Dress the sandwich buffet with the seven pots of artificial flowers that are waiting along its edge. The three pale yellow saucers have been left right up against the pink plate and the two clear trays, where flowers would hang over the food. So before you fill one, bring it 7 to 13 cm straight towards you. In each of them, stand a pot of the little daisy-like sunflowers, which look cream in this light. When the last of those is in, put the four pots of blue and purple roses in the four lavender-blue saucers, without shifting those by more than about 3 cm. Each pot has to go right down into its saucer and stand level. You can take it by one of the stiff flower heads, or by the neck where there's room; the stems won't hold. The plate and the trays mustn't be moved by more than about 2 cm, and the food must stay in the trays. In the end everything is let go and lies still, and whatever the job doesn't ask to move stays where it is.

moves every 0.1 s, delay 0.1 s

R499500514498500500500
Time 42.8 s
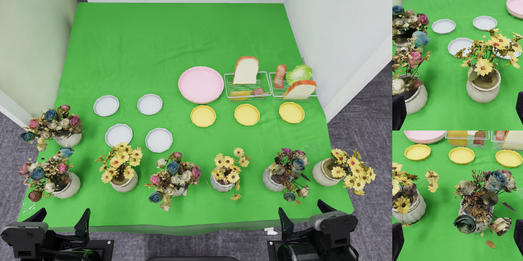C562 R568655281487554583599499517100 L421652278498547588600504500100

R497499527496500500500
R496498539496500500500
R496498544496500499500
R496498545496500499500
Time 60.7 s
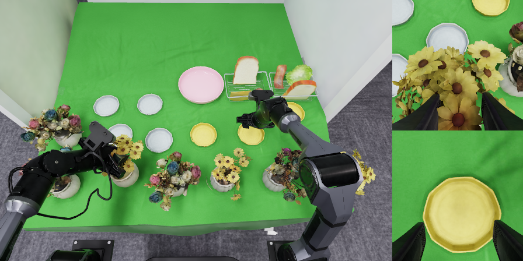C562 R558695363500595530600501498060 L447664322539578549579500438036

R522495509501500501500 L532500530501501500490
R525501509 L533502530500502500490
R525505510501501501500 L533501530
R525507512 L534501530501502500490
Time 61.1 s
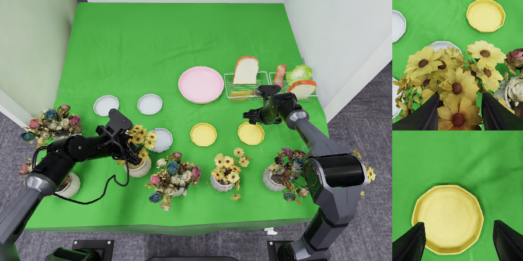C562 R564692365500595531600501499060 L458664331540578548577499437036

R524508513501500500500 L535500529501502500490
R524509514 L535500528502503500490
R524508514502500501500 L536499527502503501490
R525507514 L536499527502502501490
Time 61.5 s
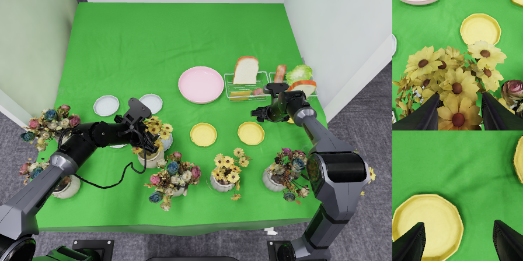C562 R572693369500595532600500499060 L469664339542578546575499434036

R525506513503501501500 L537499526501502500490
R525505513 L537499525
R525505513503500500500 L538498523
R526505513 L539498522
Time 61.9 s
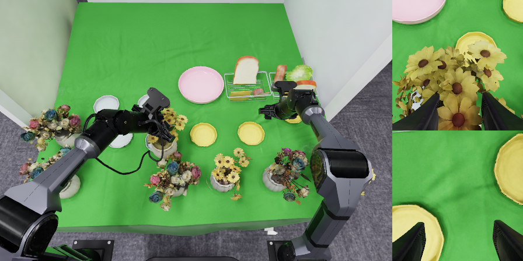C562 R579694372500594534600500499060 L481664348543578546574499433036

R526505513 L539498520501501501490
R526506512502501501500 L539498520
R526506511 L538497519
R526506510502501501500 L539496519
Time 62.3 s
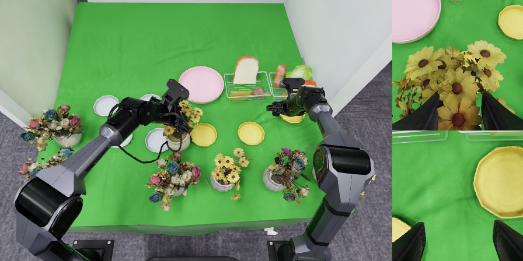C562 R587694376501593536600500499060 L494664355542578545573500432036

R526505510 L539496519500501500490
R526504509 L539496518
R526504509 L535497516
R526505508500500501500 L532498514
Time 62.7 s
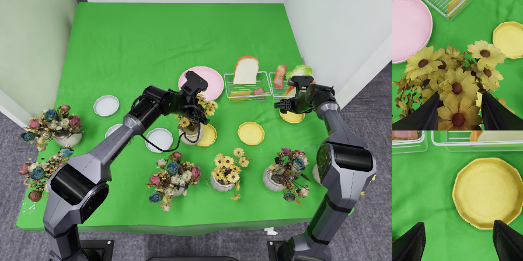C562 R595694379501592538600500499060 L506663361543578545573499431036

R526508507 L527500511
R525511507 L523502509
R520518506500500501500 L516505506
R515522504 L511507505
